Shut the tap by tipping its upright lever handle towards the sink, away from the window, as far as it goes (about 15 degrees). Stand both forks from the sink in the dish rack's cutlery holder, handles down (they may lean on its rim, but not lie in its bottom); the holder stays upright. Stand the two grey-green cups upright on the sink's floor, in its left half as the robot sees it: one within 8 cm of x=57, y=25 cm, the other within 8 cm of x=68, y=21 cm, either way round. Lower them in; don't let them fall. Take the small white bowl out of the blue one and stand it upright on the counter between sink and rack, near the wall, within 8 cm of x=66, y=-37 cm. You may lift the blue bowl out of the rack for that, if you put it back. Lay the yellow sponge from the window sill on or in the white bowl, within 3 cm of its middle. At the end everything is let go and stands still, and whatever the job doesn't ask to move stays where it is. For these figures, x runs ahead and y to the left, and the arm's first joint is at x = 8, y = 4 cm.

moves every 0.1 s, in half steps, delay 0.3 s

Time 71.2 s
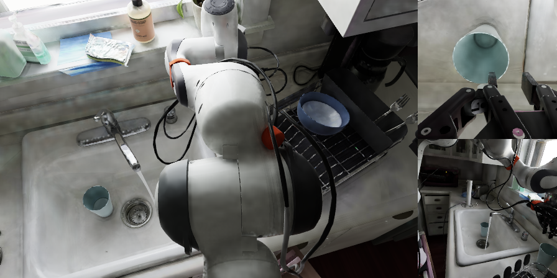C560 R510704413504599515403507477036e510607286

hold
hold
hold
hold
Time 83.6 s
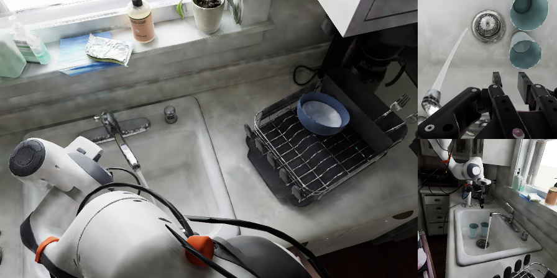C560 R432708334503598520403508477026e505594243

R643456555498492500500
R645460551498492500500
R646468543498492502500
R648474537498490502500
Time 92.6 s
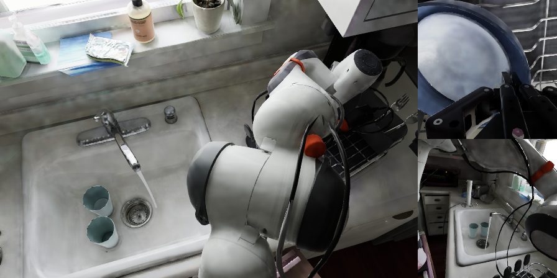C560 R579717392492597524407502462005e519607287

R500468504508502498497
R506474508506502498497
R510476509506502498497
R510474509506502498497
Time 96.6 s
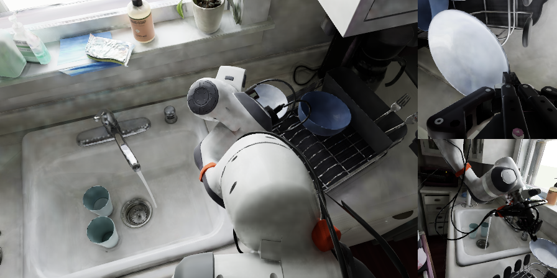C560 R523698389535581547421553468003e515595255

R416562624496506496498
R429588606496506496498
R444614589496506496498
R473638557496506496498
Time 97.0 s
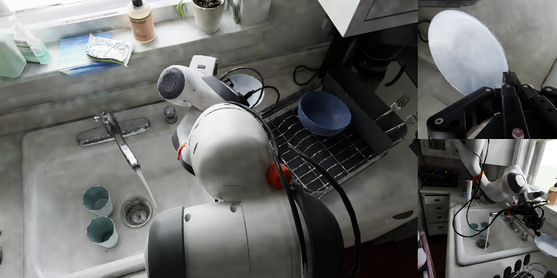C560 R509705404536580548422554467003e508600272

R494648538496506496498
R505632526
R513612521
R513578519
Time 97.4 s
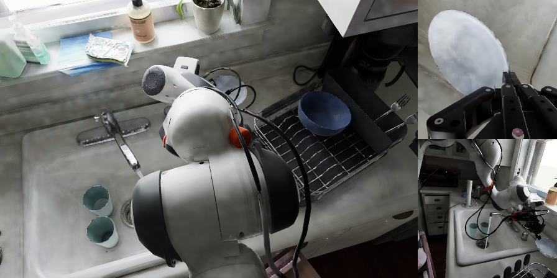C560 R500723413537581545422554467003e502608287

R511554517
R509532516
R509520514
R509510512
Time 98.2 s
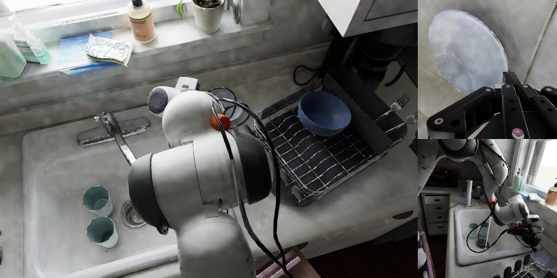C560 R500741415537581545422554468003e497617298

R506502502500500500522
R502502500500500500519
R500504498500500500509
R500504498
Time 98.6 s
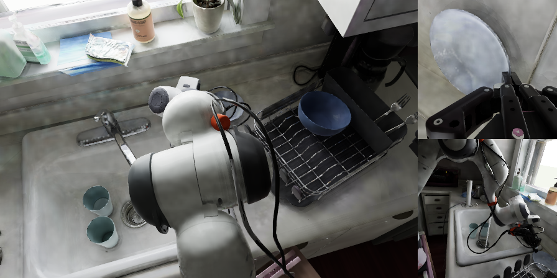C560 R502741416538581545422555468015e497618298

R500504498
hold
hold
hold
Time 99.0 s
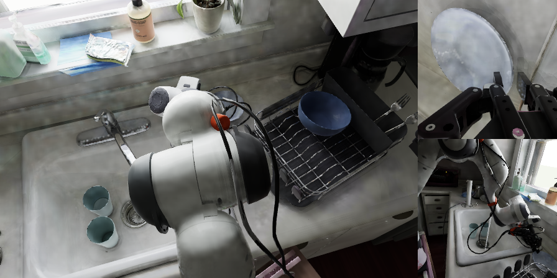C560 R502741416538581545423555468024e497618298

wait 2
R493468486500502502500
R487436475498504502500
R474400461496518506500
R465376444493532510500
R459380434487540515508
R458394430485544517508
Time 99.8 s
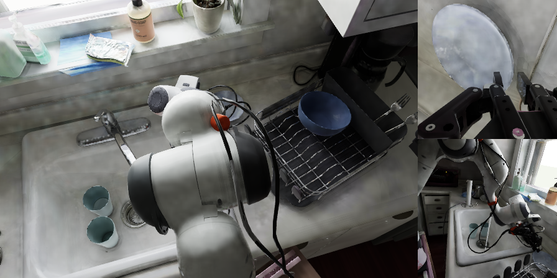C560 R500736416538580546421554471024e497616295

R463414434483544519510
R465426442483546519500
R465432450483546519506
R462432454483548519500
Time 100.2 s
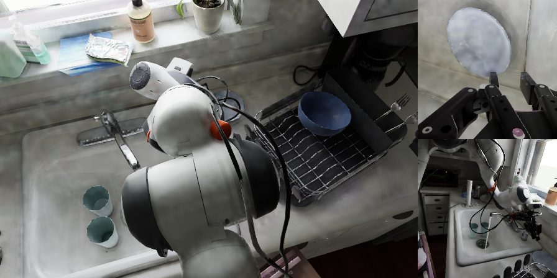C560 R494720411541584535412546490033e498609288

R458432456485550521506
R454430458485550521500
R452432458485550523507
R450432460487550523500
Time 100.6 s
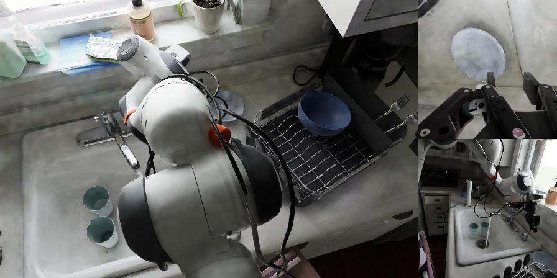C560 R490710406539590521408538510040e498607285

R446434463487550523508
R444438467489550523500
R441442473489550525507
R439446479491550524500
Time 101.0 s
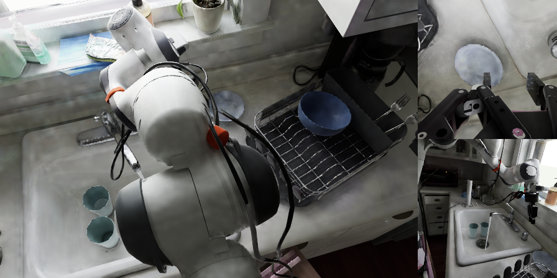C560 R484699402534594508410530533048e497607285

R437452485491550524507
R435456489493550524500
R434458495495550524507
R434460499497550522500
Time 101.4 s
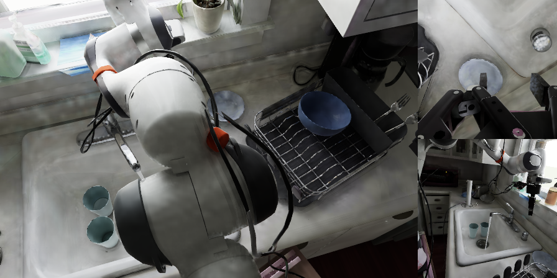C560 R478690400525597500419520556056e496608285

R432460501497550522507
R432462503499548522500
R430464507499548522507
R430466509501548522500
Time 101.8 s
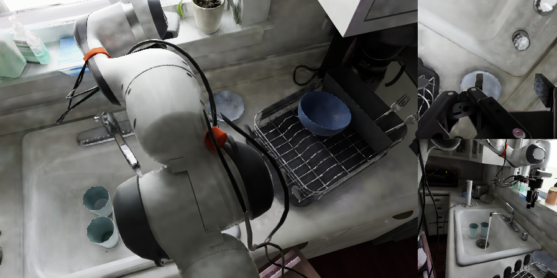C560 R470683401515599498436511576063e495610287

R431466513501548522507
R429468516503548520500
R429468516503548520507
R429470518505548520500
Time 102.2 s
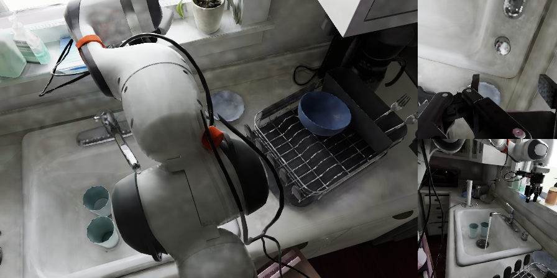C560 R462678404506600501457502590071e494611289

R427470520507548522507
R427470524507548522500
R427472530509548522506
R426474534509548522500
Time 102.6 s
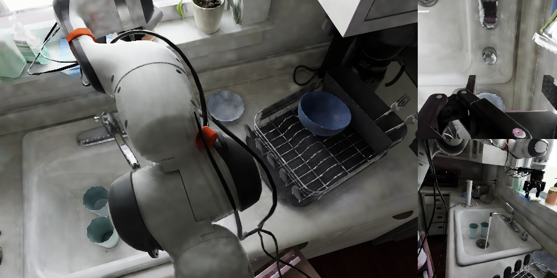C560 R453673408499600506482494598079e492613291

R422482548509548522506
R417488558509548520500
R421498566509540516500
R425506572509534514500
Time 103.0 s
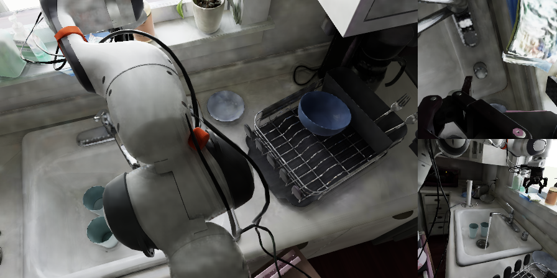C560 R444669413494599514509486599086e489616293

R445508555505520512500
R464506534500510510500
R479502513496502508500
R486496499494500506500
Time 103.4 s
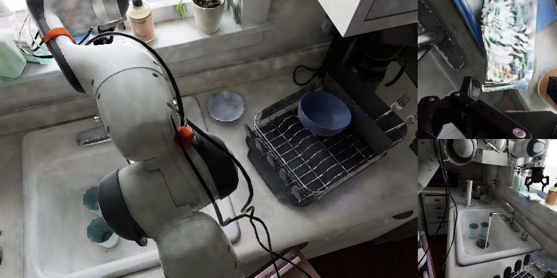C560 R435669422494597522529481594088e485623298

R490492493492498506500
R491494488492498508500
R494498492494498506500e504504506
R500502496
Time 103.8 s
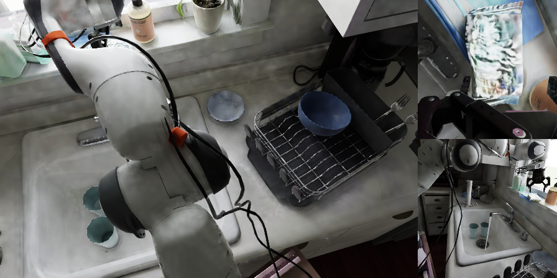C560 R433670425494597523530480593088e483628301

R500504498
R498504498
R496502498
hold
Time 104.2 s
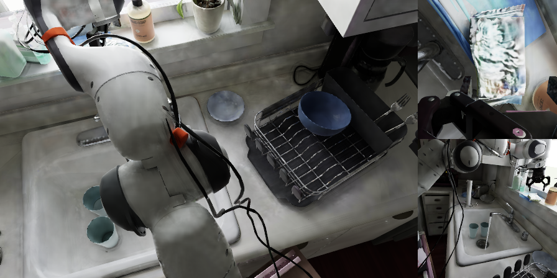C560 R433669424491597521531482593088e483629302

hold
hold
hold
hold
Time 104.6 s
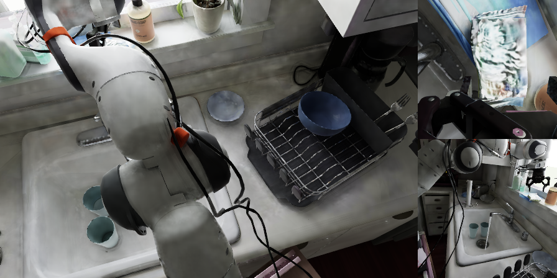C560 R432669424490597521531483594088e483630303

hold
R492522504
R481546513502498500500
R475566517504496498500
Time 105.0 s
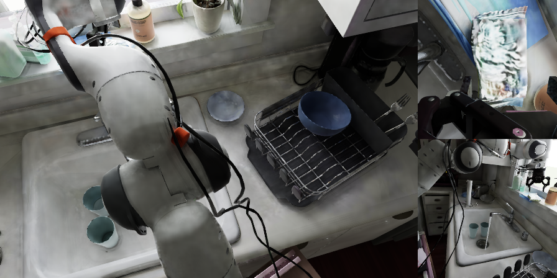C560 R432669424490597521530483594088e483630303

R471578523506496498500
R479574519506498498500
R487564513
R494548506
R498534500
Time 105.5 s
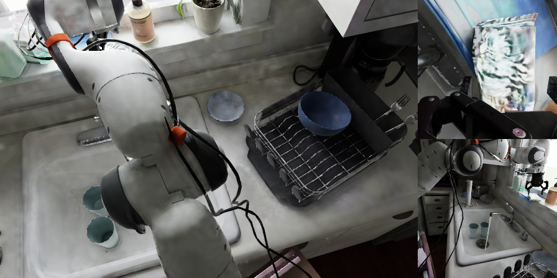C560 R428679426490597520528483594088e482632304

R500520498
R502510496
R502504496
R502500496
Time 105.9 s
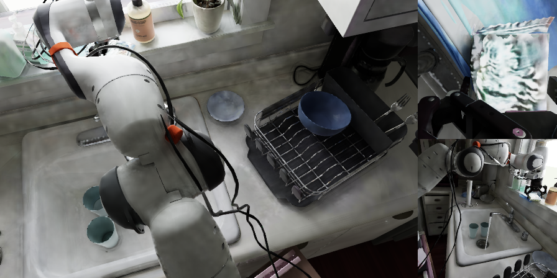C560 R427686427490597521528483594088e481633304

R501496488
R499492480
R501490474502500498492
R505490472500500496492
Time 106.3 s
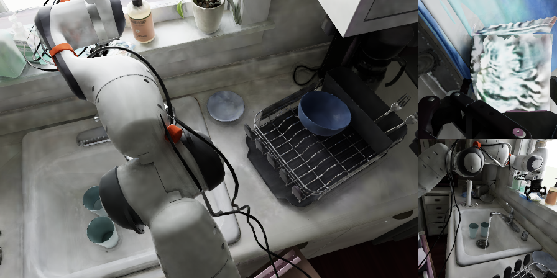C560 R427686427490597521528482594088e481633304

R509492476500500496485
R511494479500502496491
R513500483500502496460
R511504485500502496460
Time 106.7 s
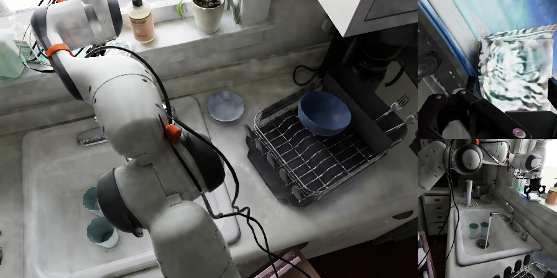C560 R425684425489597522528482594078e481630302

R511506487502502496460
R512508491502502496460
R512508491502502496460
R510506492500502496460
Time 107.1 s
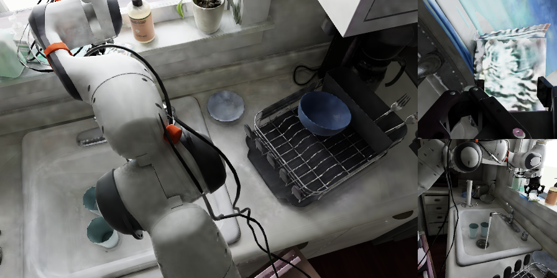C560 R426683424488597522528482594060e481628301

R509490488
R509476486
R509462474
R510452463
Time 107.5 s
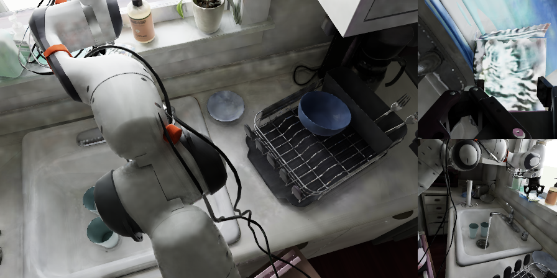C560 R427683423490597522527481594060e482626299

R508462468
R507476474
R505490484
R504500492
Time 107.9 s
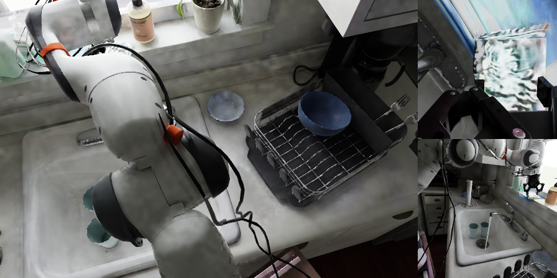C560 R427677420490597523527480594060e482623297

R502502498
hold
hold
hold
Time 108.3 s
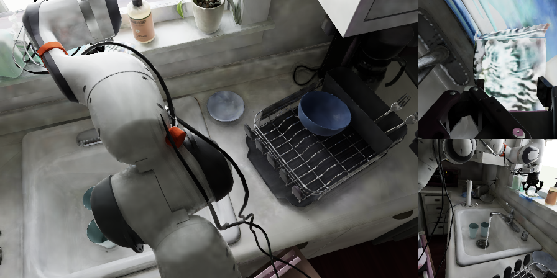C560 R428676418490597522527481594060e483620294

hold
hold
R498498504
R498498504
